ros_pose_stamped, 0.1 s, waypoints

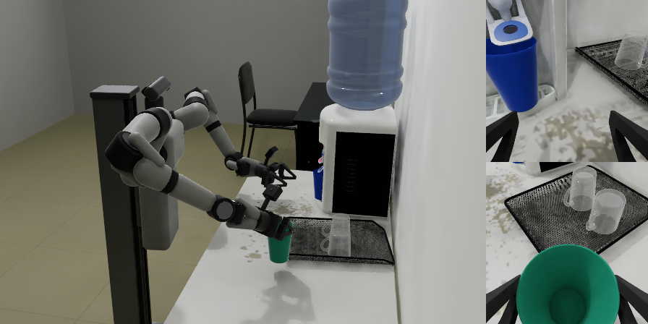R 440 -190 151, 51 70 -50, 81 -59 0, 77. L 455 296 104, 90 -40 -15, -41 -91 0, 79. Base. Camera 488 -1618 873, -10 93 -34, 99 11 0
right_pose: {position: {x: 0.4395, y: -0.1899, z: 0.1513}, orientation: {x: -0.772, y: -0.391, z: -0.446, w: 0.228}}
right_gripper: {position: 0.0774}
left_pose: {position: {x: 0.4549, y: 0.2957, z: 0.1036}, orientation: {x: 0.741, y: -0.158, z: 0.639, w: 0.133}}
left_gripper: {position: 0.0794}
base: {forward: 0.0000, left: 0.0000, turn_left: 0.000}

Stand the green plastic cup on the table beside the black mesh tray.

right_pose: {position: {x: 0.4405, y: -0.1953, z: 0.1378}, orientation: {x: -0.772, y: -0.391, z: -0.446, w: 0.228}}
right_gripper: {position: 0.0709}
left_pose: {position: {x: 0.4718, y: 0.3163, z: 0.1022}, orientation: {x: 0.745, y: -0.121, z: 0.648, w: 0.103}}
left_gripper: {position: 0.0792}
base: {forward: 0.0000, left: 0.0000, turn_left: -0.001}
